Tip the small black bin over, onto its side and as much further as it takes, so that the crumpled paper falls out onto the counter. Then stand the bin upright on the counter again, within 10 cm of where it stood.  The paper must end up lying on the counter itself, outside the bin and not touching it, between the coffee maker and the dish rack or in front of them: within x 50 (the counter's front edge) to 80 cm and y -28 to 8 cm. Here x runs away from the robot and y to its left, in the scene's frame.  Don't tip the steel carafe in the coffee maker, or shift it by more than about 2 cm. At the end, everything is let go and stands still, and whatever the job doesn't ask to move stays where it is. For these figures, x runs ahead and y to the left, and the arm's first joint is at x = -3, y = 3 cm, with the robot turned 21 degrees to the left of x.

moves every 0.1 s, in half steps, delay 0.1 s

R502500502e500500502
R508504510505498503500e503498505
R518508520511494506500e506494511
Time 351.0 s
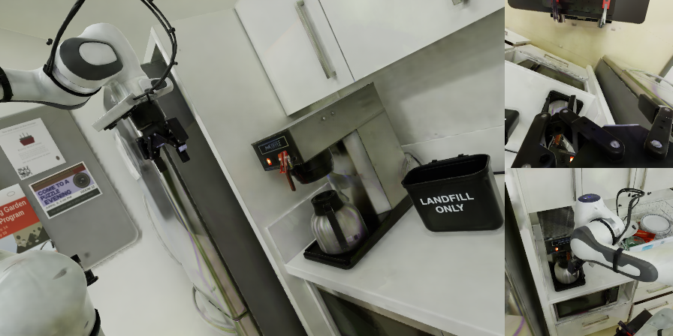C506 R450496414498600507417494555089e386435309

R532512534518492510500e510490521
R552518544526490512500e516486530
R571522550532490513500e520482539
R591524551538490513500e527480547
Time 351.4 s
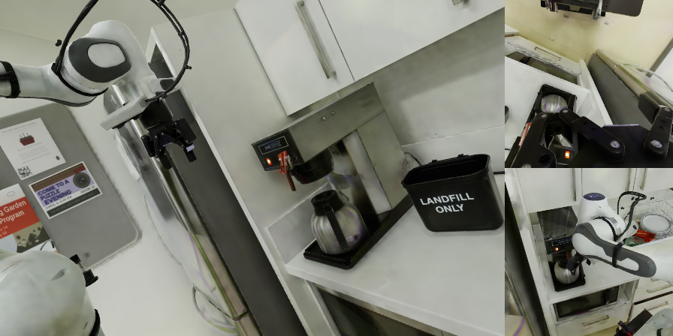C506 R455498419492598518415484550089e387434312

R612524549543492508500e532480550
R634524542547496502500e535480553
R656526528548500496500e541480554
R676530508547506490500e546482553
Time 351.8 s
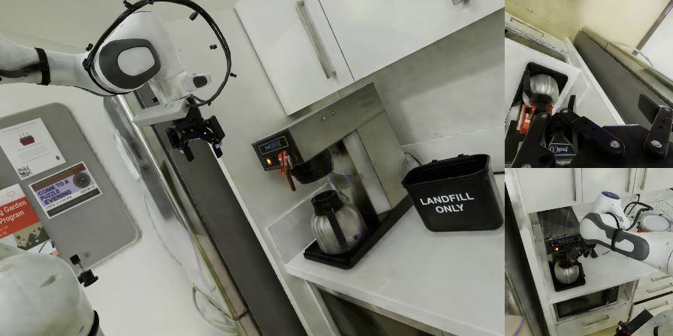C506 R472501425489591540415471543089e392431318

R694534483545512481500e550484552
R706540455538520476500e552486550
R711548426531526470500e555488547
R709554397522530466500e556492543
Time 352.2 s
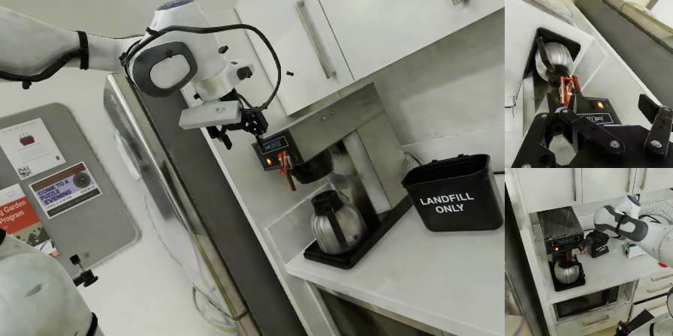C506 R502506420502580560416469545089e398429324

R699562370514532464500e557494539
R683566348506534464500e558496533
R664570331498536465500e555498529
R639570326490536469500e552500526
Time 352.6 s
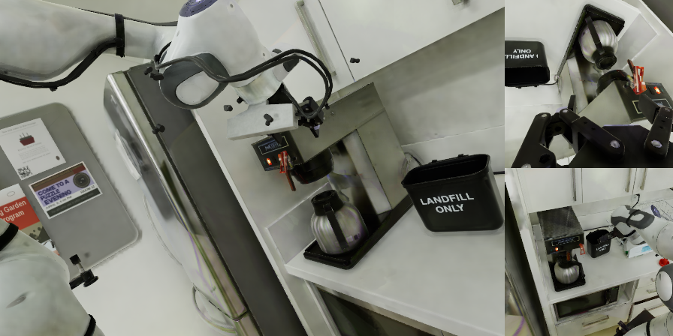C506 R531515398528574562421481559089e406429329

R614566328486532472500e549502521
R589560339484528478500e543502518
R566552359483524482500e536502514
R547542388485520486500e528502510
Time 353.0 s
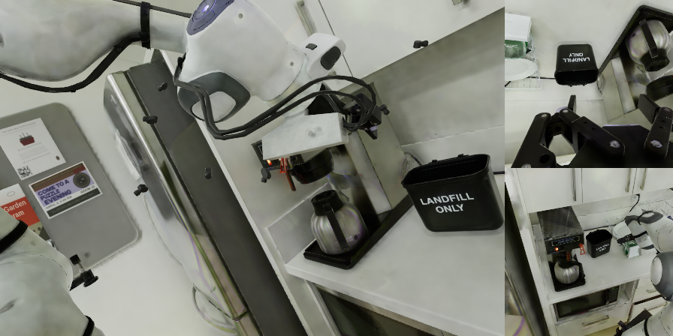C506 R545525373546573551431493572089e412429332

R531528423488512489500e521502509
R517516459493506494500e513502505
R511506480495502495500
R508502490
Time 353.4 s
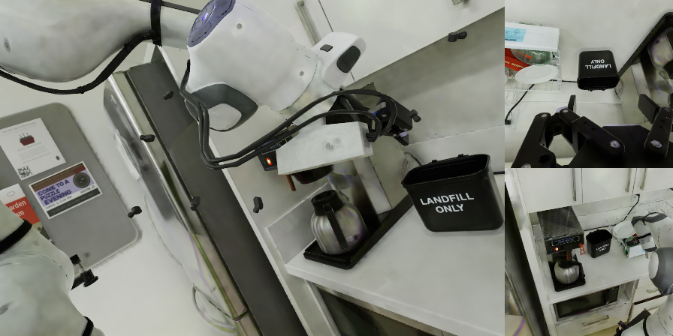C506 R548528364550573546434498576089e414429332

R508500493
R507500495
R507500495
R505500497
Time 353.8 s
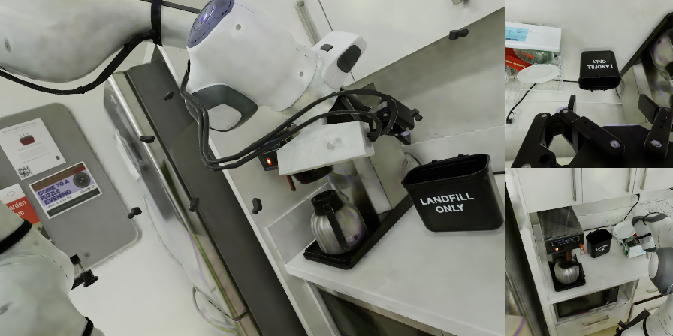C506 R548528363551573545435499576089e414429332

R504502499
hold
hold
hold
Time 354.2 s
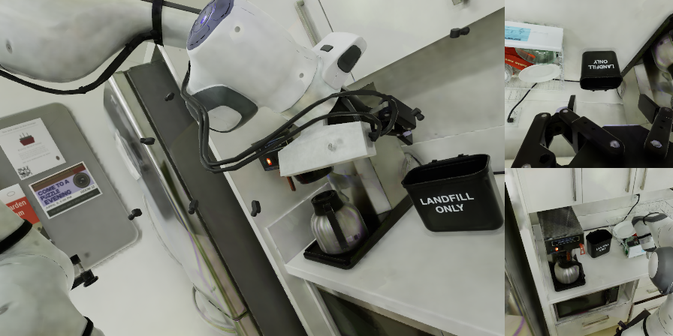C506 R549529363552573544435500576089e414429333

R502498502
R502496502
R502496500
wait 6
R524512513502500502461
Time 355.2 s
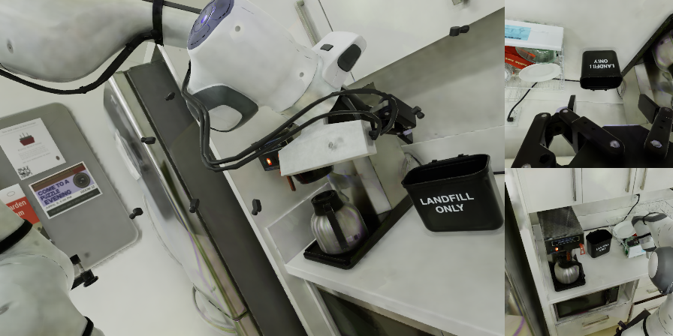C506 R549528363552573544435501576089e415429333

R549522527502500502461
R569534540502500502463
R584544547500498502473
R590550548500496502482
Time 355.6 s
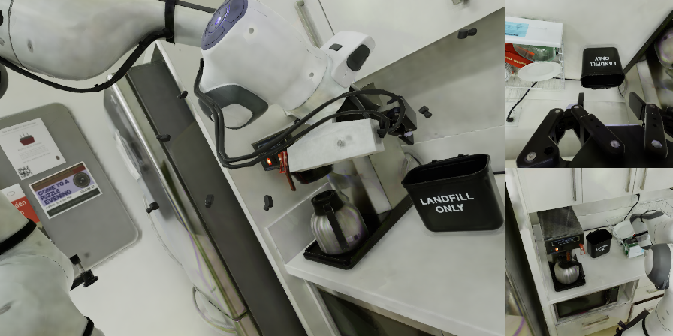C506 R555530367552573544435500576058e422430337

R592550547500496502491
R594548545
R594546547502496500500
R592544547
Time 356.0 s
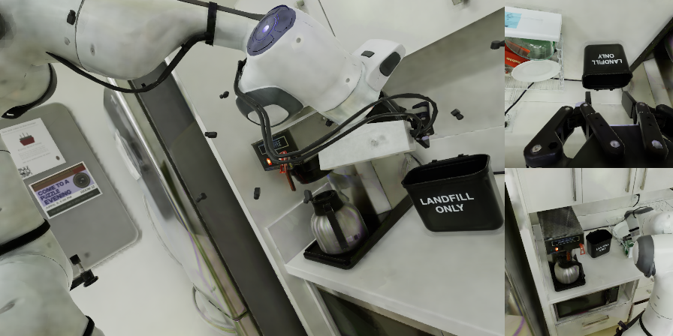C506 R567537374551573545435499576049e434435345

R592546549502494500500
R594546549502494500500
R592546547
R594546545
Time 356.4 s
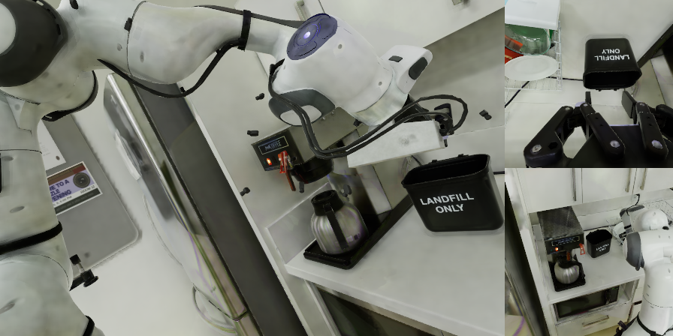C506 R577542380550573545433499575049e444440351

R594548545504498501500
R593546543506498501500
R593548543508498502500
R595550543508498502500
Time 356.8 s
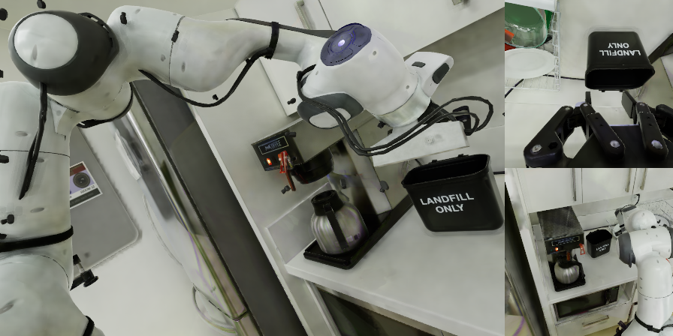C506 R589549388550573546432500573049e455450358

R593548543507500504500
R593550543507500504500
R593552543507500504500
R591554543505498503500
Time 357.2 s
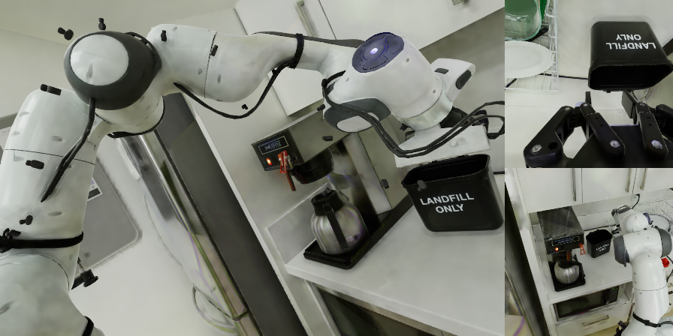C506 R600556395549573548431499572049e464461362

R591558541505498503500
R589562540505496503500
R588564538505496503500
R577568533505498503500
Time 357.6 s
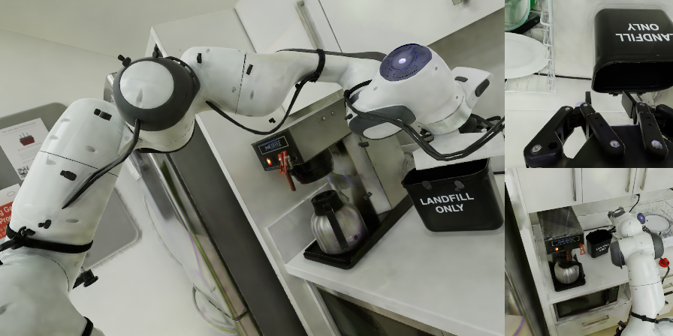C506 R610564402547573550430497571049e472475365

R566568527
R554562522
R547552519
R537532510
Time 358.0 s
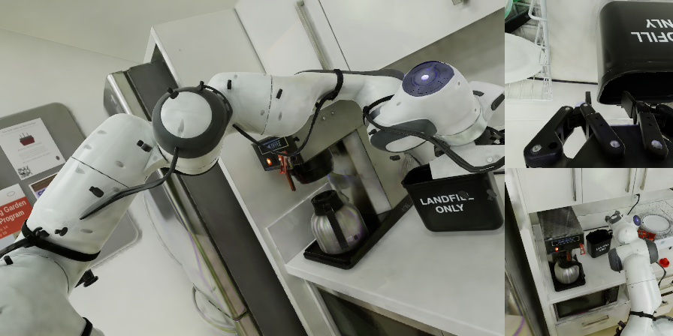C506 R617574406547573550429497571049e477488366

R532524505
R525520499
R521518498
R519518498
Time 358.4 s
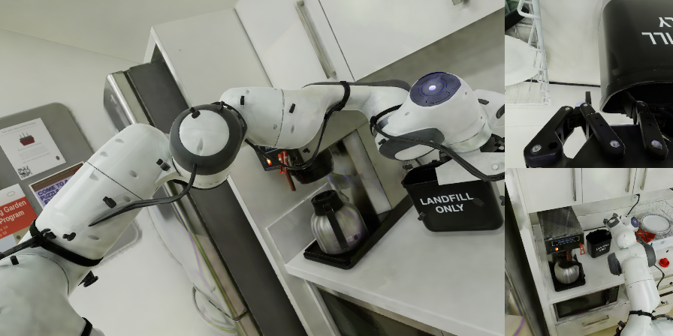C506 R619578408547572550429497571049e479496366

R517518498
R515518497
R515518495
R514514493
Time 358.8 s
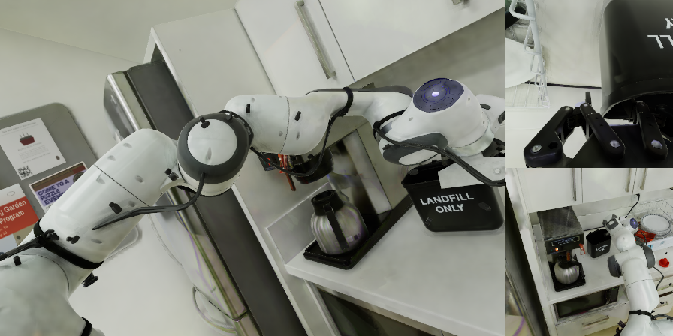C506 R620581410547572551429497571049e479500366

R512508490
R510504490
R510500490
R508498490
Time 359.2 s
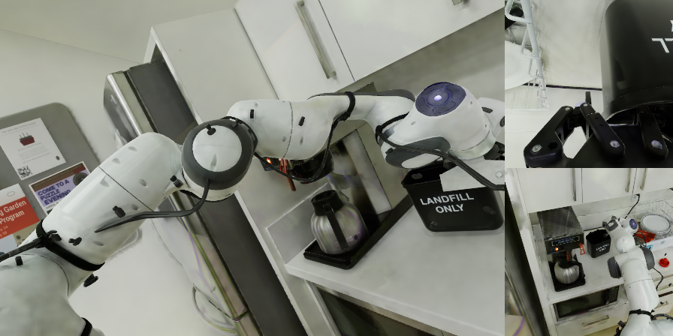C506 R621582410547572551429497571049e480502365

R509498488
R506498489
R506500493
hold
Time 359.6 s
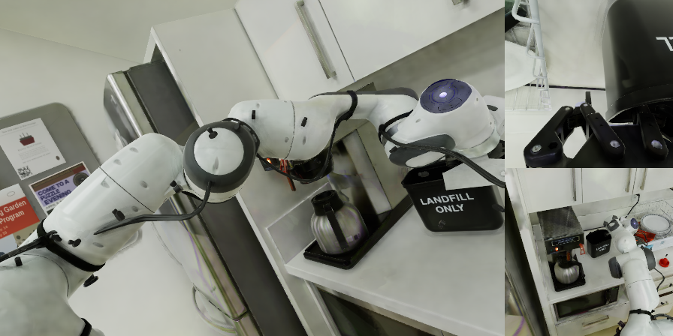C506 R622582408547572551430495571049e480503364

hold
R499502506
R497500503
hold
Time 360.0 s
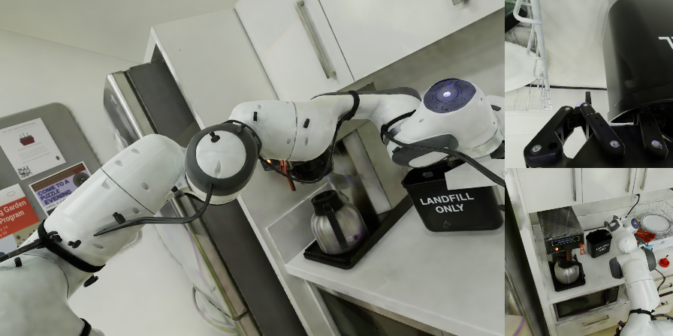C506 R622582409546572552430494571049e481504364

hold
hold
R498500500500498500460
R498498500500498500460
R498498500500498500460
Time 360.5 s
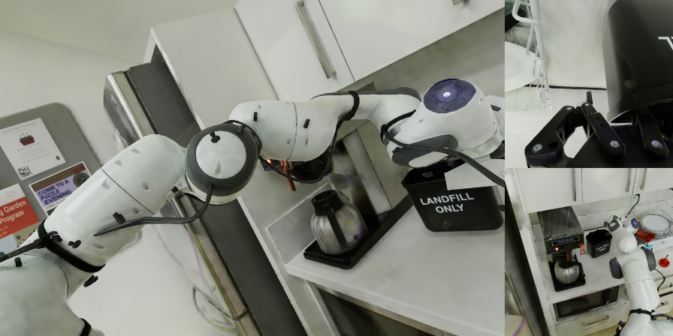C506 R622582409546572552429494571037e481504364

R498498500500498500464
R498498500500498500473
R498498500500498500482
R498482498500500500491
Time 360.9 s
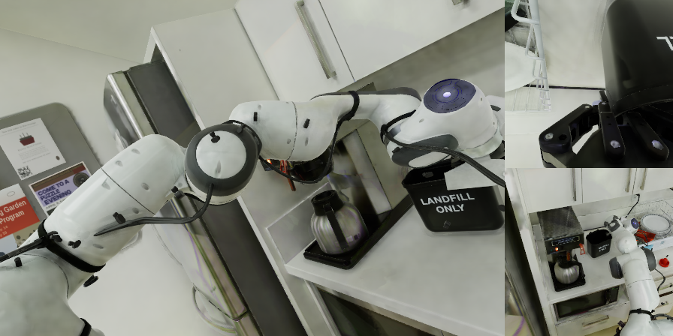C506 R622582409546572552429494571006e481504364

R497466495500500500495
R492450492500500500495
R484438490500500500495
R482450490
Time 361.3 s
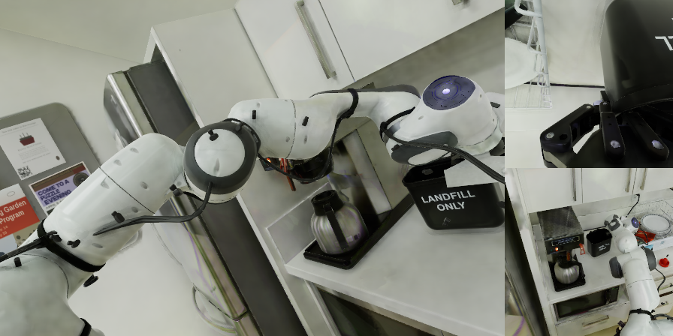C506 R622580408547571552429495571006e481502363

R481464494
R480480496
R482490498
R484494499
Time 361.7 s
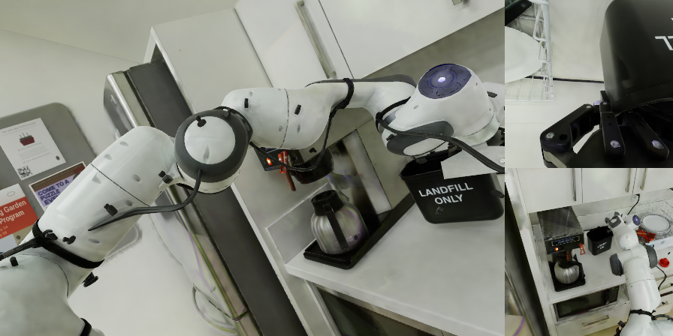C506 R622575408547571552429495571006e480497364

R488492499
R490490500
R494490499
R496494499
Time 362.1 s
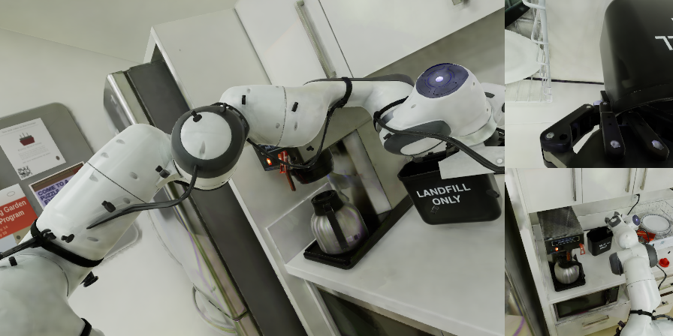C506 R620575408546572552429495570006e479495364

hold
hold
hold
R504502501
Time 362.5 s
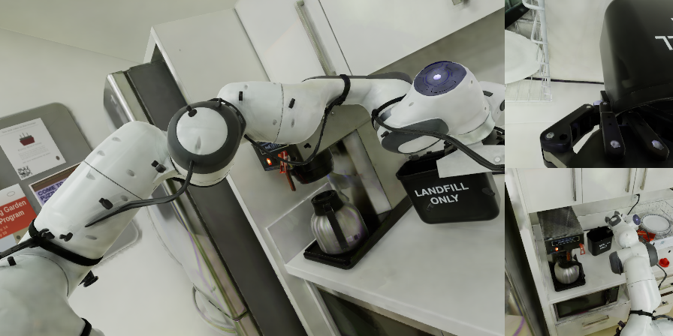C506 R619574407546572552429494570006e479494364

R504500501
R504500501
R504500501
R504500501
R504500501
R504502499
R504502499
R504502499
R504502501
R504502501
R504502501
R504502501
R497508497505512507495
R491514494511524515495
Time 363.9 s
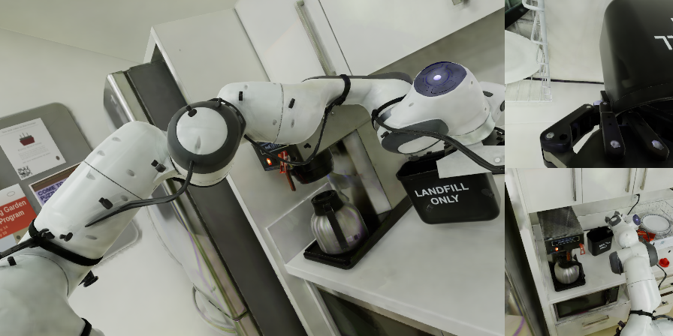C506 R620574407546572552430494571006e479494364

R486520491517536524495
R480522489518542529495
R474522488519544533495
R472520490519544533495
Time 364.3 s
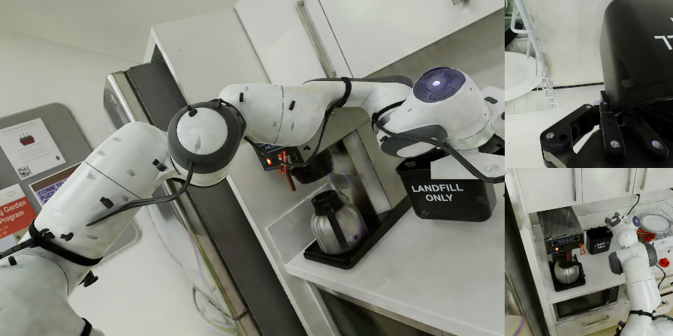C506 R619577406547572551444480580006e479494365

R470518489521544533495
R468514487521544533495
R466512486521544535495
R464510486523544536495
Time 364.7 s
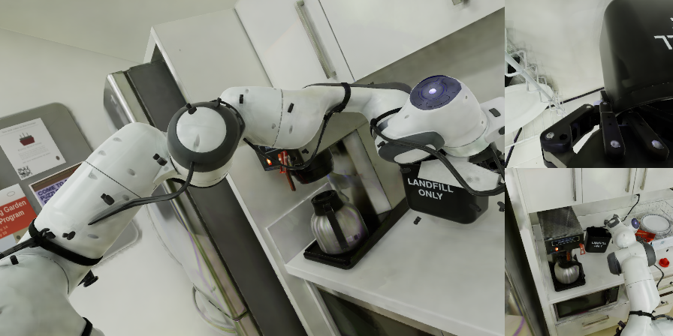C506 R616581406546574549465465587006e478493366

R462508487523546536495
R459506489525544536495
R457506491525544536495
R455506492525544536495
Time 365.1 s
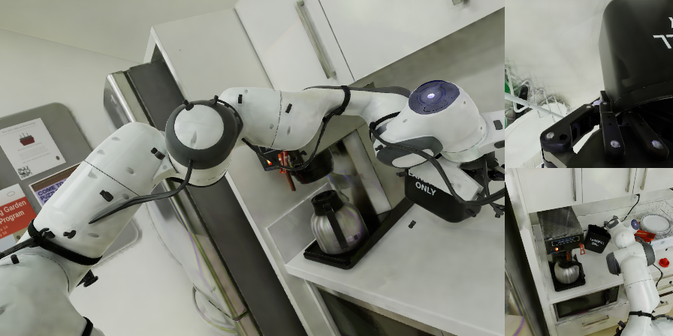C506 R614583405545575548489451587006e477492367

R454506494525544536495
R452506496525544536495
R449506499525542536495
R447506501525542536495
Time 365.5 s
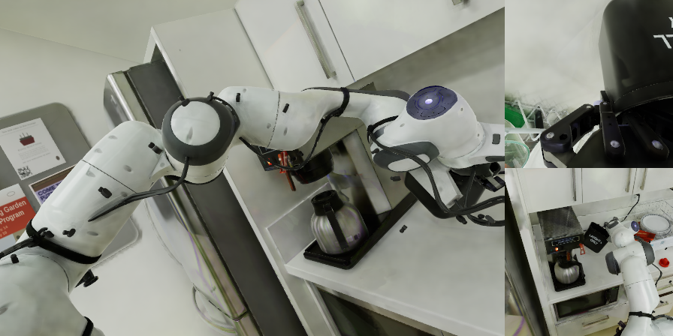C506 R610586404543576548515442580006e477490368

R446506504527542537495
R443504506526542539495
R443504508526542539495
R441504509529540537495
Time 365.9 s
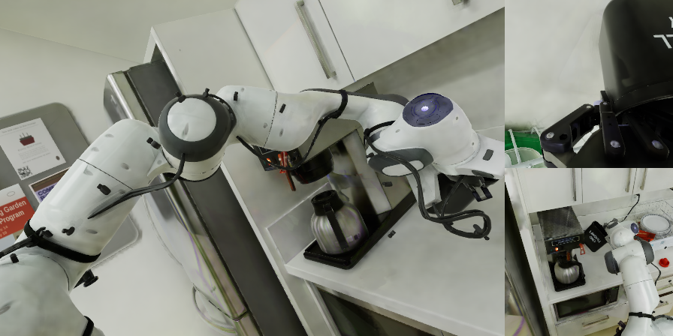C506 R606589405542577548539437567006e475488369

R440504513529540537495
R437504515531540537495
R436502519531540537495
R434502520531538537495
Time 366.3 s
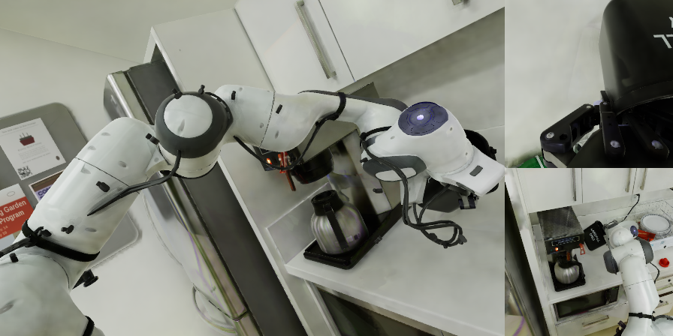C506 R601591407540577550560437549006e474486370

R434500520533538538495
R434500522533538538495
R434498522533538538495
R434498522535536536495
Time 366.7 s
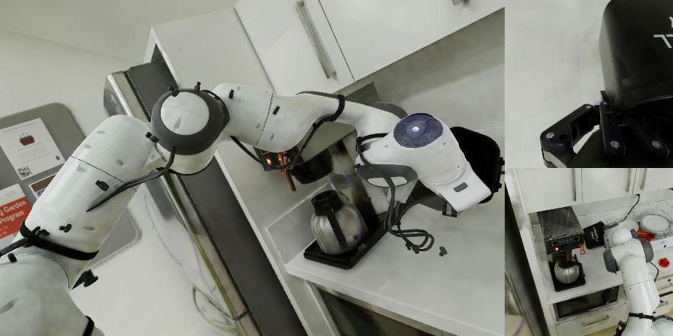C506 R596594409539575553576441527006e474484371

R434496522535536536495
R434496522535536536495
R436494523537536537495
R436492523537536535495
